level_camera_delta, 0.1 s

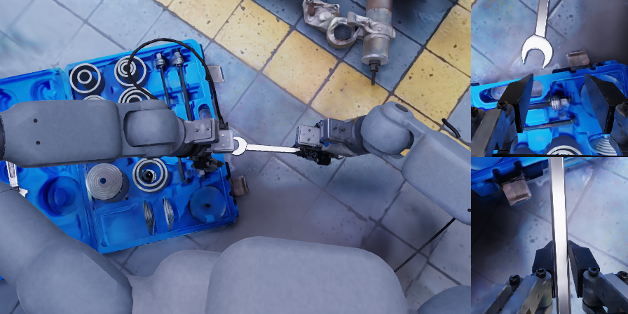R 138 1294 223, -49 87 2, 7 1 100, 14. L -31 1222 205, 38 93 2, 6 0 -100, 47. Camera 1442, 0 99 16, 100 0 0

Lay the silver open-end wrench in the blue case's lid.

R447492489501488501486 L498501501500501501499
